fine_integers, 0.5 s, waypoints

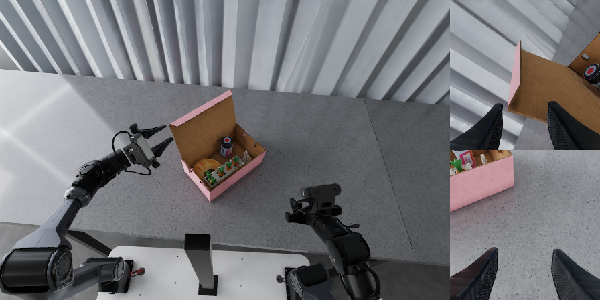R 182 -261 174, 74 15 -65, 19 -98 -1, 46. L 354 149 234, 71 -70 -4, -45 -41 -80, 39. Camera -100 -31 834, 56 -1 -83, 3 -100 3
18210,-26059,17363,-27687,-2689,-12636,4647,35357,14899,23393,-14533,16506,-21019,3918

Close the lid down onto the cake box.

18206,-26063,17363,-27689,-2682,-12639,4622,36241,15200,22061,-25530,12671,-22958,3976
